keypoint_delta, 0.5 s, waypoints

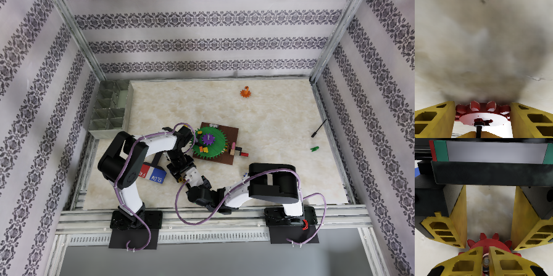R -86 929 331, -56 48 67, 77 0 64, 4. L -98 943 353, 24 92 -31, 79 0 62, 43. Camera 957, -1 87 50, 100 1 0

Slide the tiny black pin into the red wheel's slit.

R501507500507499507501499501 L500500500495500496506500504
